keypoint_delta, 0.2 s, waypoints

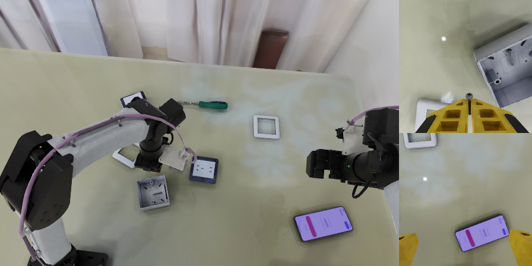R 338 600 224, 5 94 33, 99 0 -13, 92. L -116 737 282, -7 99 -8, -19 -9 -98, 2. Camera 804, 2 88 47, 100 -2 0

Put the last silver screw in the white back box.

R500501500496500499505499500 L481479428520502520503498511
